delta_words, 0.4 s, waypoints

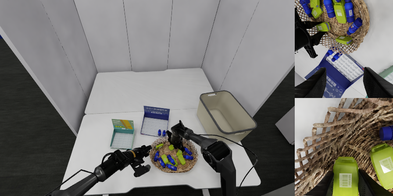R 152 940 458, -1 100 5, 55 5 -83, 31. L -40 775 338, 41 78 47, -81 55 -21, 49. Camera 994, -2 72 69, 100 3 0

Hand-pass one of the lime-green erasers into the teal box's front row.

R left 46 up 91 near 30 tipnear 6 ccw 2 tipleft 18 close 31 L right 7 up 10 near 6 tipaway 0 close 1
